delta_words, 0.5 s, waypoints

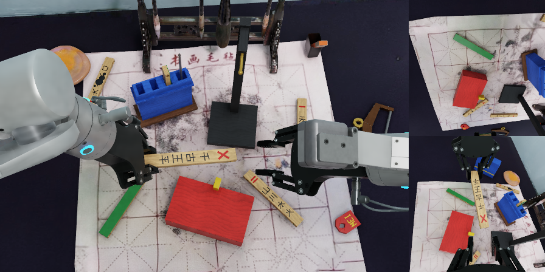R 83 562 223, -75 62 25, 8 -30 95, 28. L -74 582 227, 32 93 15, -13 -12 98, 18. Camera 808, 0 91 41, 100 0 0

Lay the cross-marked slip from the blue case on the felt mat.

R right 0 open 1 L right 43 up 4 away 1 tipaway 7 cw 8 tipleft 6 close 18
